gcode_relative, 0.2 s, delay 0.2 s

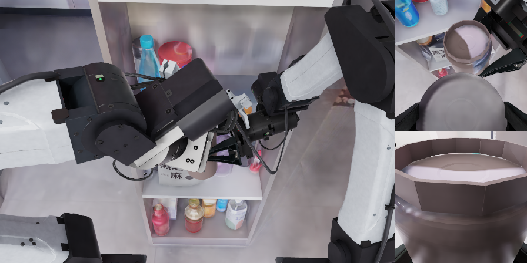R 248 17 -231, -24 94 -23, 97 22 -13, 67. L 169 58 -118, 64 -16 -75, -27 -96 -3, 67. Camera -156 36 283, 65 -1 -76, 1 -100 2

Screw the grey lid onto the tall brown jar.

T1 G91 G1 X-0.9 Y0.8 Z-0.4 A0.1 B-0.1 C0.4 S51.6
T2 G91 G1 X0.0 Y0.0 Z0.0 A0.0 B0.0 C0.0 S49.7
